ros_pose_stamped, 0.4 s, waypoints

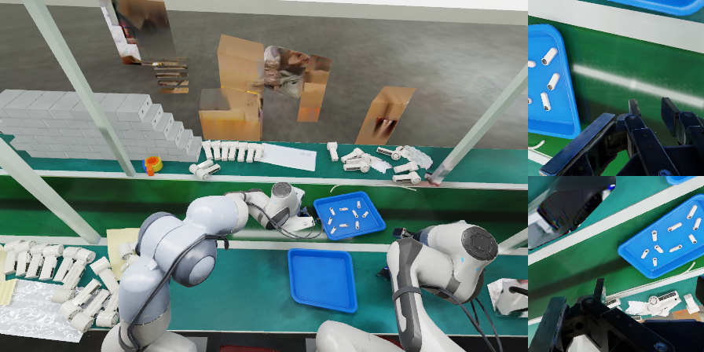R 310 -521 395, 44 -19 -88, 44 90 3, 88. L 521 -171 159, 19 -29 -94, -19 93 -32, 28. Camera -69 10 1149, 66 -2 -75, 1 -100 3
right_pose: {position: {x: 0.3101, y: -0.5212, z: 0.3953}, orientation: {x: 0.223, y: 0.943, z: -0.044, w: 0.244}}
right_gripper: {position: 0.0880}
left_pose: {position: {x: 0.5210, y: -0.1712, z: 0.1586}, orientation: {x: -0.111, y: 0.978, z: -0.156, w: 0.078}}
left_gripper: {position: 0.0279}

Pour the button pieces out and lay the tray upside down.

right_pose: {position: {x: 0.3059, y: -0.5506, z: 0.3991}, orientation: {x: 0.256, y: 0.934, z: -0.062, w: 0.240}}
left_pose: {position: {x: 0.5502, y: -0.2333, z: 0.1302}, orientation: {x: -0.123, y: 0.977, z: -0.163, w: 0.066}}
left_gripper: {position: 0.0280}
